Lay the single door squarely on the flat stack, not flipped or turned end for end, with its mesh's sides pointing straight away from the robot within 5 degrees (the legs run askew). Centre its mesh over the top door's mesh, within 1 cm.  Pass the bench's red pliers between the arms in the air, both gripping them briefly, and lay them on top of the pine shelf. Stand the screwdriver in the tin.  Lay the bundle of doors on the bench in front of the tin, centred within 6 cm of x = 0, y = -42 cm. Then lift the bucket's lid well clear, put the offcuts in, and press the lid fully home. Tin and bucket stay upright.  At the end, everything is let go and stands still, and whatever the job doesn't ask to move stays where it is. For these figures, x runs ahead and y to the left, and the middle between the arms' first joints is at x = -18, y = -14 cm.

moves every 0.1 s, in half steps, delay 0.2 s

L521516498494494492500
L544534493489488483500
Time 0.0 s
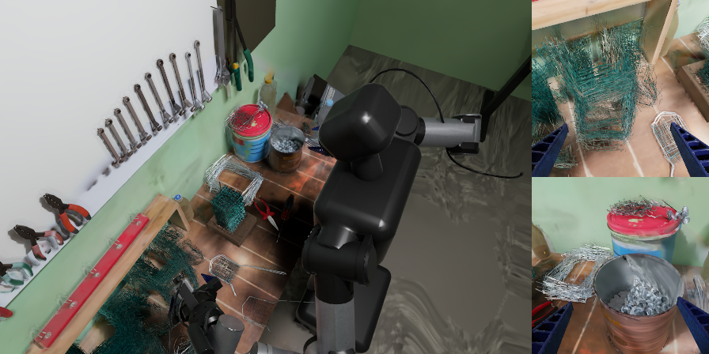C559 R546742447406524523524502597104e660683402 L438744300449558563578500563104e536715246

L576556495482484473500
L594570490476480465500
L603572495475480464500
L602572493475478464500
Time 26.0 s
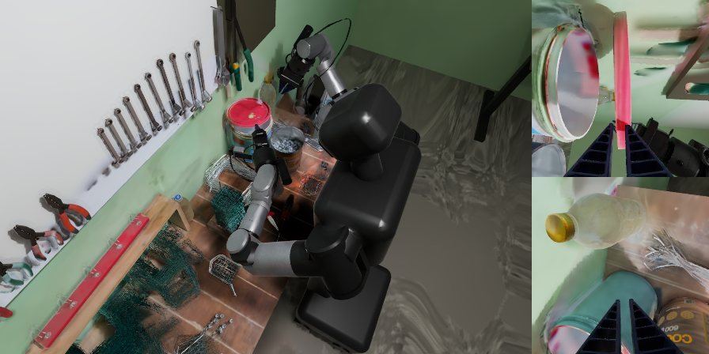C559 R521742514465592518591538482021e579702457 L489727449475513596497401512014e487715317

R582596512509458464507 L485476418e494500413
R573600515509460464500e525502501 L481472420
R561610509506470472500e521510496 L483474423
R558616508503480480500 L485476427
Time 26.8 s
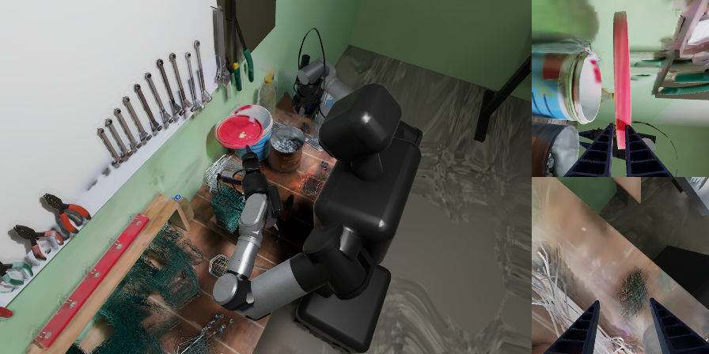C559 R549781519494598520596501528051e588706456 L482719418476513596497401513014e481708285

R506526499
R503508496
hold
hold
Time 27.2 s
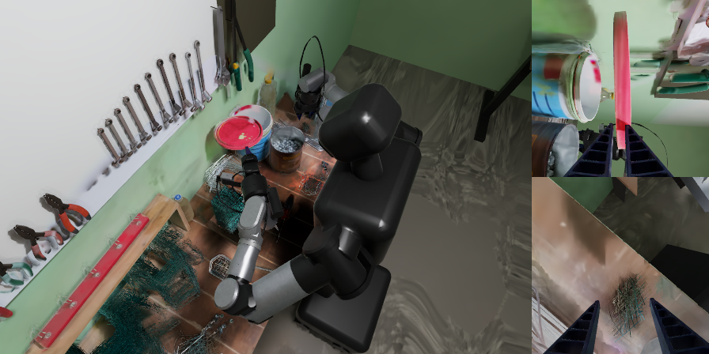C559 R551790519494598520596500527051e587708455 L481719417476513596497401513014e482709283

hold
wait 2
R506518495495498498500
R512532489492498497500
R512536487492500497500
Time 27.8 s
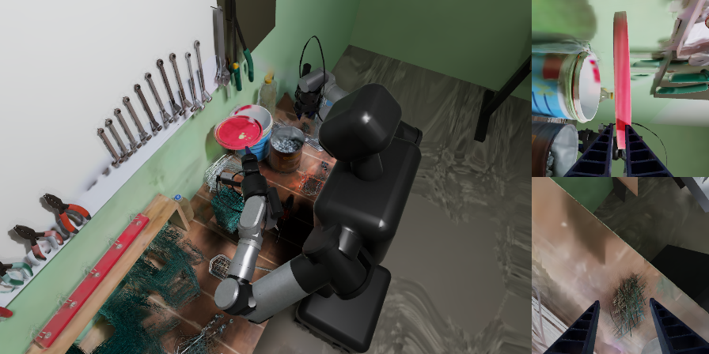C559 R551790519495598519596500528051e587708455 L481718417476513596497401512014e482709283

R506532490495498498500
R502526495
R500524496
R499514498500500500460
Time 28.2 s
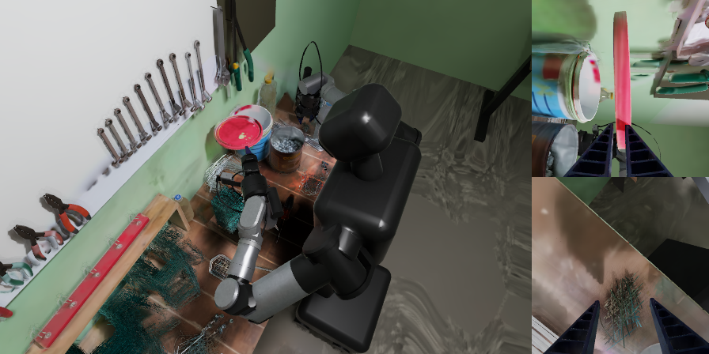C559 R553797517496599515596500529051e583707455 L481718417476513596497401512014e482709283

R499506498498500501460
R498502501500500500471
R497500499500502500488
R497500499500500500489
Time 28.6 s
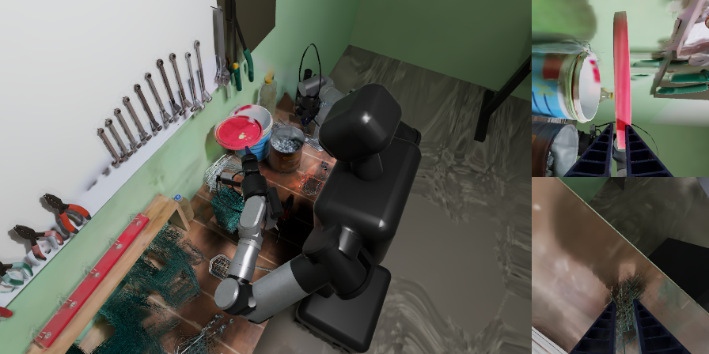C559 R554799517496599515596500530019e580706455 L481718417476513596497401512014e482709283

R499502498500500500489
hold
hold
hold
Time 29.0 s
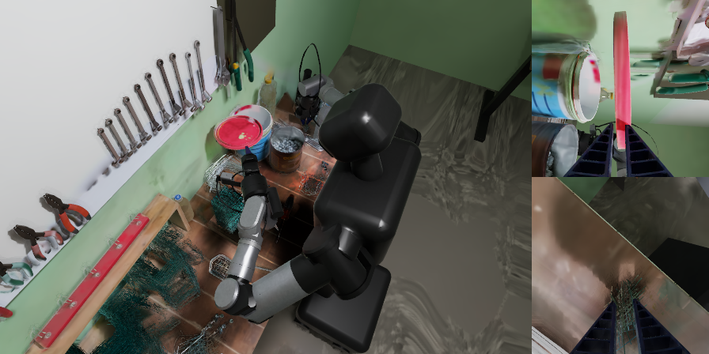C559 R553799517496599515596500529019e580706455 L481718417476513596497401512014e482709283

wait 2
R496476502
R492452502
R488432506501498502490
R485428501501496502490
R479412495500488500490
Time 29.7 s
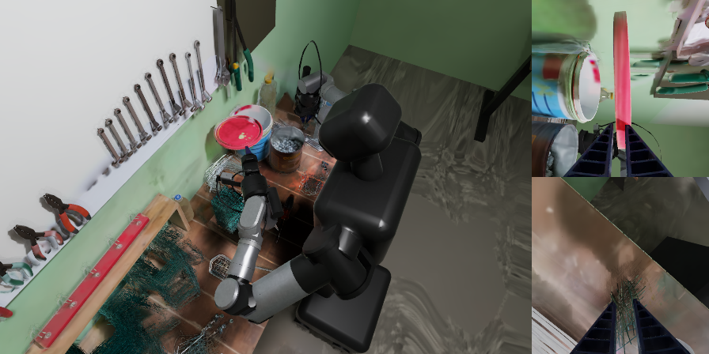C559 R552793517496599514596499529019e583706456 L481718417476513596497401512014e482709283

R472396485500482500490
R468386485501480502490
R469386482501478502490
R459390476501476502490
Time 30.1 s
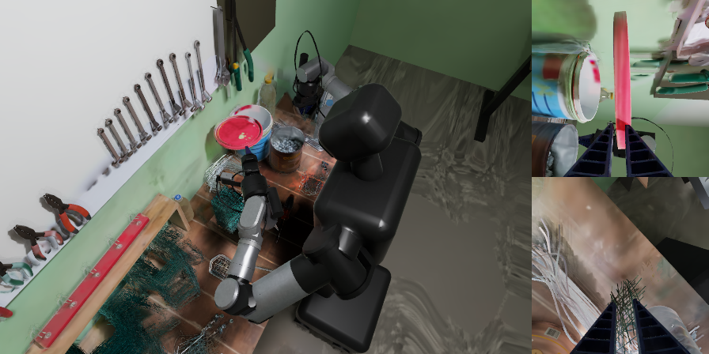C559 R548774514495599513593499538019e587703458 L481718417476513596497401512014e482709283

R451396466502476504490
R453418466509464513490e539470514
R457438468518454522490e573478510
R469456466520452521490
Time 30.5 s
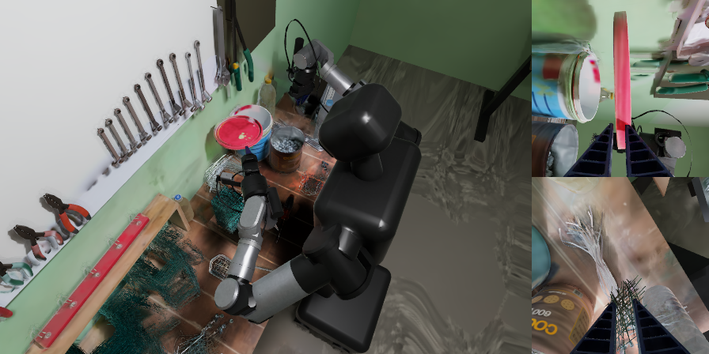C559 R539753508489599512584502555019e589698460 L481718417476513596497401512014e482709283

R459456460518450522490
R457454459519452524490
R453458457518452527490e555488494
R450464456517452525490e549488495
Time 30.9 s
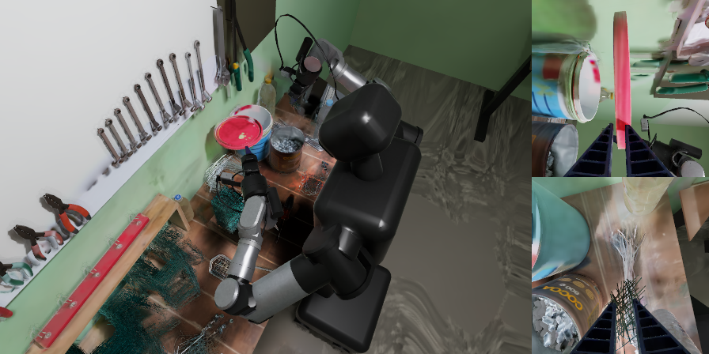C559 R530743500468593517558505581019e601697460 L481718417476513596497401512014e482709283

R455468460518452522490
R443474459514458522490
R437480460508464520490
R425488462503468519490
